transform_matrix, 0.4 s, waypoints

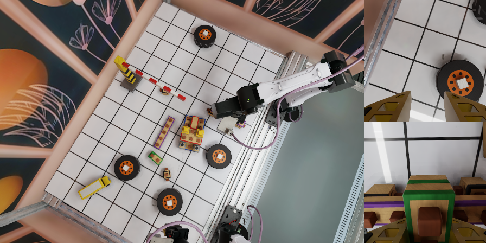R 204 -133 84, 1 1 -100, 100 0 1, 31. L 238 382 183, 54 17 -83, 30 -95 0, 27. Camera 302 123 924, 8 -16 -98, -89 -46 0
right matrix: 0.002 1.000 0.012 0.204 1.000 -0.003 0.011 -0.133 0.011 0.012 -1.000 0.084; gripper: 0.031
left matrix: 0.789 0.298 0.537 0.238 0.245 -0.955 0.170 0.382 0.563 -0.002 -0.826 0.183; gripper: 0.027

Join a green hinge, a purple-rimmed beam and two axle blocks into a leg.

right matrix: 0.005 1.000 0.022 0.208 1.000 -0.006 0.023 -0.131 0.023 0.022 -1.000 0.084; gripper: 0.019
left matrix: 0.791 0.291 0.538 0.238 0.237 -0.957 0.169 0.382 0.564 -0.006 -0.826 0.182; gripper: 0.028
